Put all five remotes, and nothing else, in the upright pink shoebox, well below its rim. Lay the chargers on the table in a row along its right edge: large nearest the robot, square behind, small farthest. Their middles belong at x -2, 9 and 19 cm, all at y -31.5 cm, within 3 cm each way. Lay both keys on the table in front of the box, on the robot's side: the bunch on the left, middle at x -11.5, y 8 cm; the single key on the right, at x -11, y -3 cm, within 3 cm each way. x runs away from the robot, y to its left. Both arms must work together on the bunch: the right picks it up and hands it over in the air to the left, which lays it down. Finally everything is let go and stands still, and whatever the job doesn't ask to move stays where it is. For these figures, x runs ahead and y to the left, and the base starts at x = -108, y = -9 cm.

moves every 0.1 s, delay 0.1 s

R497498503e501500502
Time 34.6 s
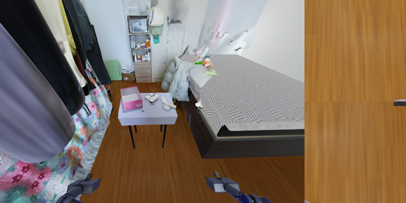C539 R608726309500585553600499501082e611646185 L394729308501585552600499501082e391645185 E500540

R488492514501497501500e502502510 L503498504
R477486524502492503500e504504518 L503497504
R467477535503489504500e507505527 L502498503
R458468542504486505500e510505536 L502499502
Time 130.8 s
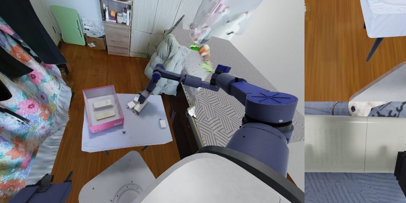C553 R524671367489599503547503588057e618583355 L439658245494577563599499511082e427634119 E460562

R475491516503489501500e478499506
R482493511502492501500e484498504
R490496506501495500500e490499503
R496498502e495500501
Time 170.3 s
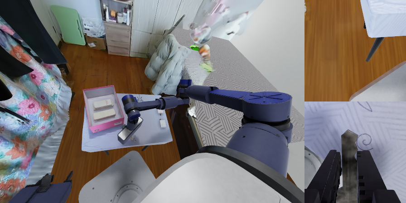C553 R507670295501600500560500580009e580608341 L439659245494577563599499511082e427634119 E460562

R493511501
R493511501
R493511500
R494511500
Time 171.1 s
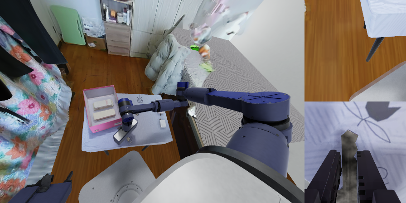C553 R502679296501600500560500580009e577611338 L439659245494577563599499511082e427634119 E460562

R498512499
R499512499
R500509500
R500506500
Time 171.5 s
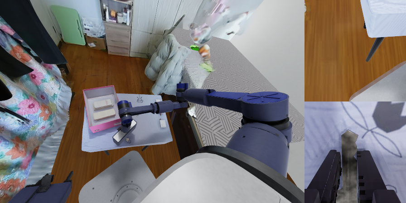C553 R501684296501600500560500580009e577612337 L439659245494577563599499511082e427634119 E460562

R500503500500500500514
R500501500500500500514
R500500500500500500508
hold
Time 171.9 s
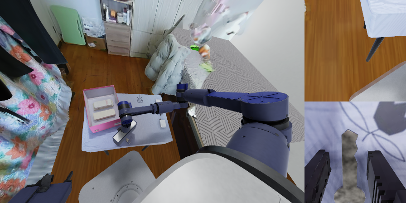C553 R501685296501600500560500580022e578613337 L439659245494577563599499511082e427634119 E460562

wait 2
R500495500
R500489500
R500487500
R500487500
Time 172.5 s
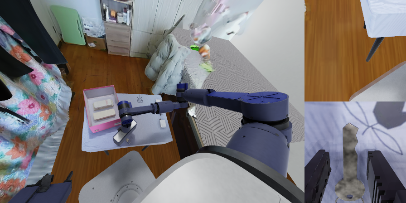C553 R502683295501600500559500581022e577612337 L439659245494577563599499511082e427634119 E460562

R500487500500500500528
R499487500500500500528
R499487501500501500516
R500487501
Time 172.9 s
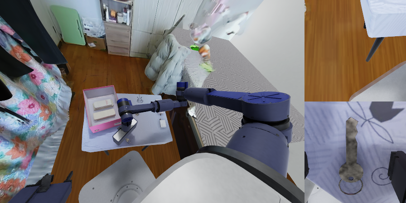C553 R502677295501600500559500581049e576611338 L439659245494577563599499511082e427634119 E460562

R500487500
R499487500
R499487500
R500487500
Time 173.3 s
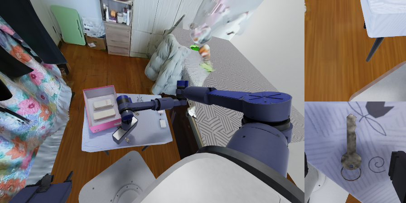C553 R502672295501600500560499580050e575609339 L439659245494577563599499511082e427634119 E460562

R500487500
R500487500
R500487501
R499487500
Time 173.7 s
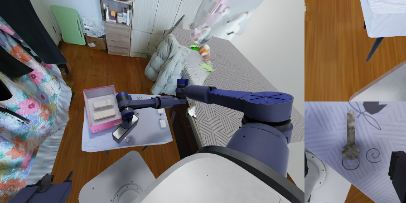C553 R502667295501600500560499580050e574608340 L439659245494577563599499511082e427634119 E460562

R499487500
R500487500
R500487500
R500487500
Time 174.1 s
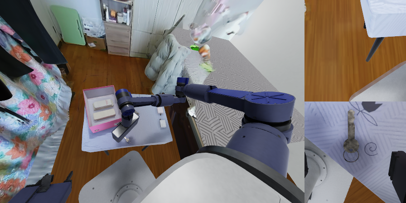C553 R502661295501600500560499580050e572606341 L439659245494577563599499511082e427634119 E460562

R499493501
R499498500
hold
hold
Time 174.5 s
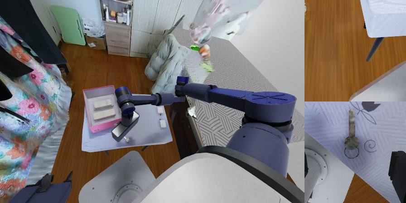C553 R501659295501600500560500580050e573604343 L439659245494577563599499511082e427634119 E460562

R503503515500499499500e506491509
R510508551501498497500e523470529
R518508593501500497500e543445545
R523498617500504499500e556431546
R525487615500508502500e556434534
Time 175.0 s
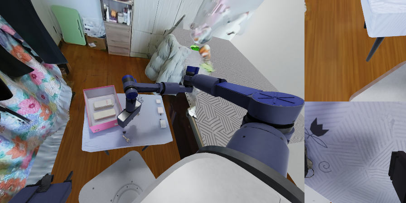C553 R506661321503600499558499582050e582591353 L439659245494577563599499511082e427634119 E460562

R518485580501508503500e540455518
R508492533501504502500e517482506
R501498506
hold
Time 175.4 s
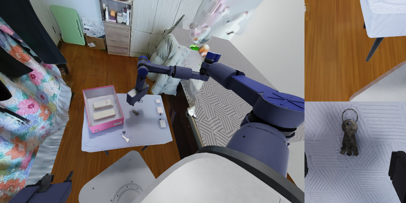C553 R511656348500600500565499576050e597574362 L439659245494577563599499511082e427634119 E460562

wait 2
R500506500499500499500
R500511500
R500513499499500498500
R500514499498500498500
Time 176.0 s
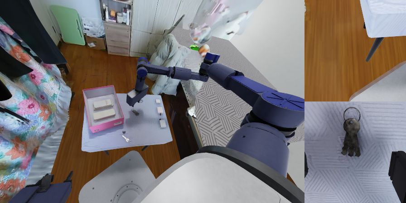C553 R511659348501600499564500577050e596576361 L439659245494577563599499511082e427634119 E460562

R499514499498500498500
R499513499
R499513499499500498500
R500513500498500498500
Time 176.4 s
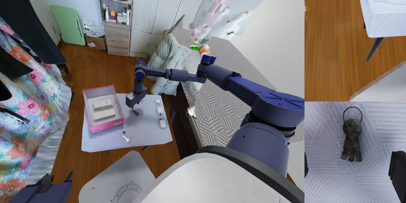C553 R511665348504600497564500576050e594578360 L439659245494577563599499511082e427634119 E460562

R500513499498500498500
R499513499
R499513499498500498500
R500513500
